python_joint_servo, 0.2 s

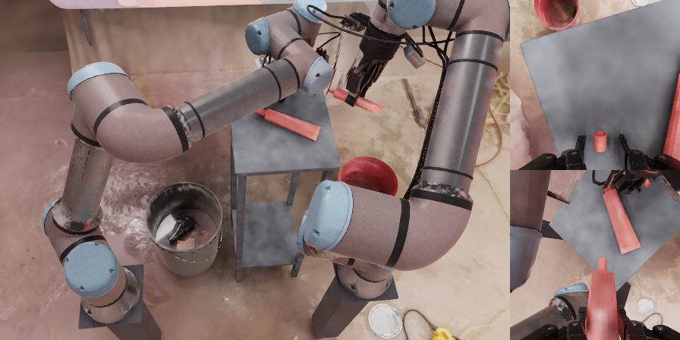R joints 69 -111 83 -44 -84 117, 253 -275 1123, -24 21 -95, 63 -71 -32, 35. L joints 29 -63 65 -86 -85 -135, 455 -150 919, 4 13 -99, -96 28 0, 36. Camera -396 54 1892, 52 -9 -85, -10 -99 4
right.servo_j([1.202, -1.936, 1.441, -0.773, -1.458, 2.036])
right.gripper.move(0.035)
left.servo_j([0.502, -1.104, 1.130, -1.503, -1.481, -2.348])
left.gripper.move(0.036)

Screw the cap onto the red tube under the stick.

right.gripper.move(0.000)
left.servo_j([0.504, -1.104, 1.144, -1.516, -1.480, -2.347])
left.gripper.move(0.000)
